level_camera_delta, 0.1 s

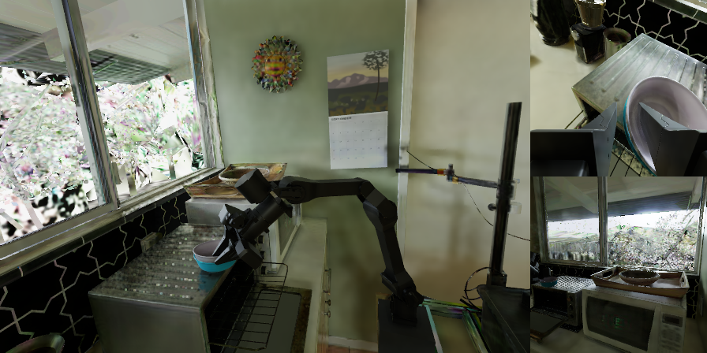R -136 315 558, -79 59 -17, -32 -16 93, 24. Camera 624, -2 22 98, 100 7 0

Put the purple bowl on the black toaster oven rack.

R500499500500499500476
